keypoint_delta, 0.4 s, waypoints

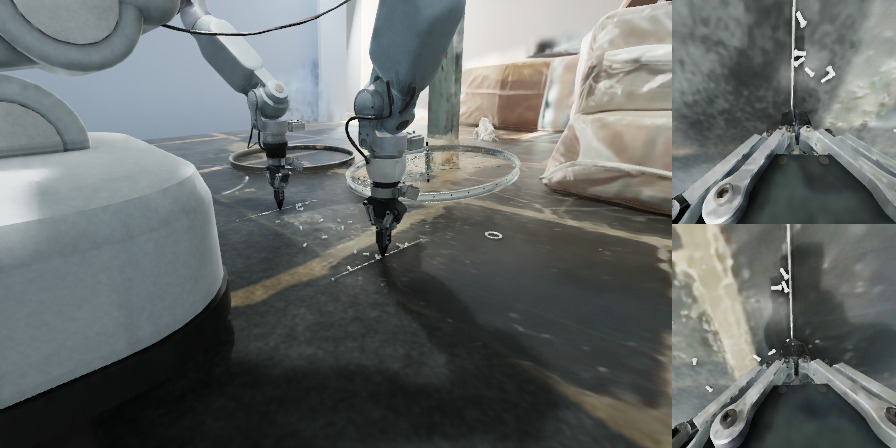R 94 326 650, 1 100 0, 64 0 -77, 1. L -169 328 962, 0 100 0, 64 0 -77, 1. Camera 338, 0 37 93, 100 1 0

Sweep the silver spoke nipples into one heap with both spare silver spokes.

R463499544503501497497501504 L520499477498499504503500497
